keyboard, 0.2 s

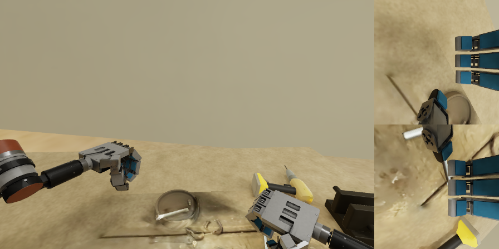R 250 528 400, 17 96 24, 24 20 -95, 3, tips -98 -75 129, -81 -83 113, -56 -99 109, -31 -114 104. L -214 418 522, -1 100 0, -4 0 100, 30, tips -100 67 135, -96 110 132, -68 123 129, -39 134 121. Base. Camera 546, 0 35 94, 100 0 0

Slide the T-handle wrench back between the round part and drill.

R> f1 w2 z2 L> z2
